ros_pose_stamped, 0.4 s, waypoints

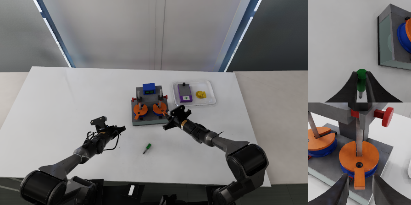R 368 -61 128, 69 52 -51, 60 -80 0, 30. L 290 217 98, 70 -15 -70, 17 -91 37, 13. Camera -107 9 960, 55 1 -84, 4 -100 1
right_pose: {position: {x: 0.3679, y: -0.0609, z: 0.1278}, orientation: {x: -0.823, y: -0.276, z: -0.471, w: 0.159}}
right_gripper: {position: 0.0297}
left_pose: {position: {x: 0.2903, y: 0.2167, z: 0.0978}, orientation: {x: 0.910, y: 0.152, z: 0.359, w: 0.144}}
left_gripper: {position: 0.0133}

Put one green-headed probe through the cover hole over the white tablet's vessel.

right_gripper: {position: 0.0305}
left_pose: {position: {x: 0.3121, y: 0.1745, z: 0.1386}, orientation: {x: 0.845, y: -0.045, z: 0.520, w: 0.117}}
left_gripper: {position: 0.0000}
